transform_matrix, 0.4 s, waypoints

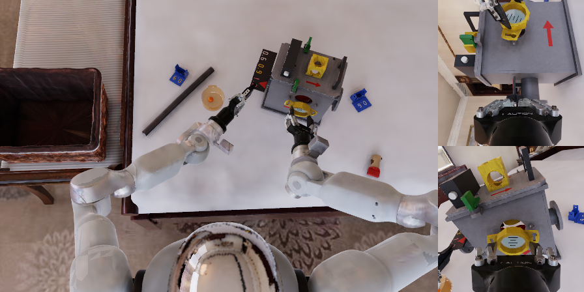R 540 -269 129, 88 -10 -47, -29 -89 -35, 64. L 631 -121 130, 75 -66 0, 0 -1 -100, 4. Camera 51 11 1278, 31 -1 -95, 0 -100 1
right matrix: 0.379 -0.295 0.877 0.540 -0.448 -0.888 -0.105 -0.269 0.809 -0.354 -0.469 0.129; gripper: 0.064
left matrix: -0.660 -0.002 0.751 0.631 -0.751 -0.006 -0.660 -0.121 0.006 -1.000 0.003 0.130; gripper: 0.004

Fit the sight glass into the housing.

right matrix: 0.378 -0.298 0.877 0.551 -0.445 -0.889 -0.110 -0.274 0.812 -0.349 -0.468 0.129; gripper: 0.023
left matrix: -0.660 -0.001 0.751 0.630 -0.751 -0.006 -0.660 -0.121 0.006 -1.000 0.003 0.130; gripper: 0.000
